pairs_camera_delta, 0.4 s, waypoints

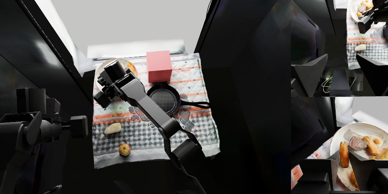R -156 -45 817, -50 -8 86, 64 -70 31, 21. L -261 97 603, -2 8 100, 100 -8 2, 75. Camera 765, -1 -41 -91

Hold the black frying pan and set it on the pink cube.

R: position x=+0 y=+0 z=+1 rotation rx=+0.1 ry=+0.2 rz=+0.5 grip=+15 | L: position x=+0 y=+0 z=+0 grip=+1
